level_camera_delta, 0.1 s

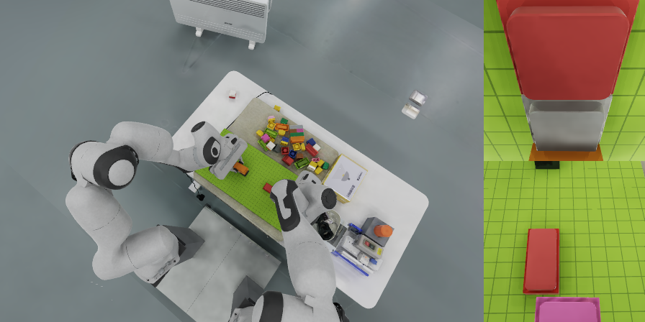R 198 1133 178, -31 92 23, 58 0 81, 31. L -15 1179 300, 55 74 -38, 58 -1 82, 31. Camera 1267, 0 96 27, 100 0 0

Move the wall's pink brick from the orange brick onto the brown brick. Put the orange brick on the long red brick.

R526498459501500502469 L501496501492500489469
